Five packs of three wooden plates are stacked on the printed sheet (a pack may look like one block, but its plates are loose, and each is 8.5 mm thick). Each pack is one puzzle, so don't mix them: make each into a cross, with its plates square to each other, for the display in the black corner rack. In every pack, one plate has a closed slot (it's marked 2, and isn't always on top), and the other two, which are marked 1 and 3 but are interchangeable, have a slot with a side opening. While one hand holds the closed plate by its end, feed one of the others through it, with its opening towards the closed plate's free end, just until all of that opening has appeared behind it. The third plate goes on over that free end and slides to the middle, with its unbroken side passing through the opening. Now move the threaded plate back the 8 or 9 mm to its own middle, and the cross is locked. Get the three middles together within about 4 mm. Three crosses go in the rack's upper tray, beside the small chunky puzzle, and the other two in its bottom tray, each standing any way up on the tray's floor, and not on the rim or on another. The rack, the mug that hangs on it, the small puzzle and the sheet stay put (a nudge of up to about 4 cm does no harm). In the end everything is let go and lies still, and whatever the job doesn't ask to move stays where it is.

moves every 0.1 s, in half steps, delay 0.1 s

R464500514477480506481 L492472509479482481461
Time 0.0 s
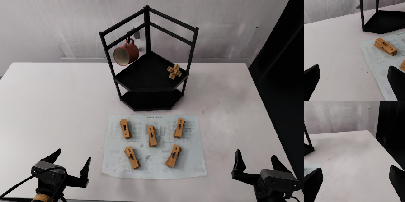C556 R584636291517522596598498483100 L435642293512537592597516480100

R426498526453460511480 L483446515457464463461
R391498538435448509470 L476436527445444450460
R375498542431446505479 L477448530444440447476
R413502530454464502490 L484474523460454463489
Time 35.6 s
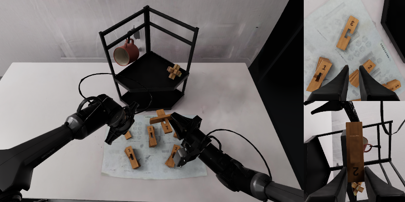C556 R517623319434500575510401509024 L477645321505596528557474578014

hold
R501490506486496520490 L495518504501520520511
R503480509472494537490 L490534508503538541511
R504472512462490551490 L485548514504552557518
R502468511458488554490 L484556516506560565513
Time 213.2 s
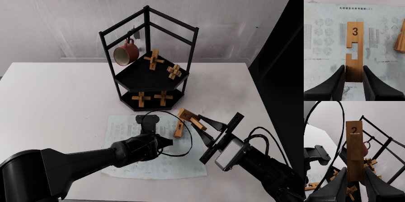C556 R533606307428498569557440556024 L499657313508589545600493497025

R459532503475482505490 L467332446500532447490
R418562506453462509490 L472330446511534442490
R385586498435448509490 L474326446527536441490
R374596488431446508490 L475322448539536440490
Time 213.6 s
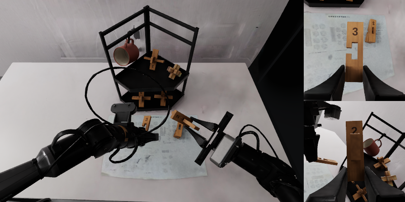C556 R523614307418508557548455575024 L492626304545579542589460479024

R414564487453464504490 L491358457543528449490
R457530492477482501490 L504392469540520460490
R484502499496492502490 L520450482525510474490
R490496500 L527486492515504486490
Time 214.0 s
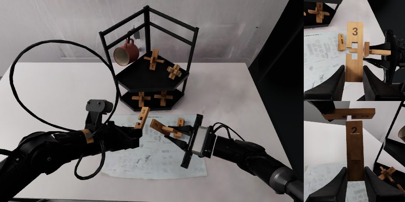C556 R513623306411518542537474589024 L491608299567557548574447459024

R492496502 L521496498507502493490
R493496503 L512494501503500495490
R496496502 L505494503
L503494502
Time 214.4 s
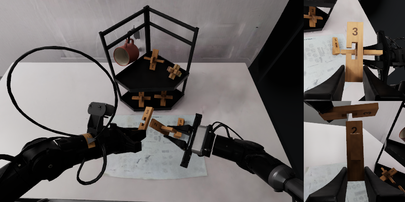C556 R513623306410517541536474590024 L493608298569554548573446457024

L503494502
L503494502
L503494502
L502496501
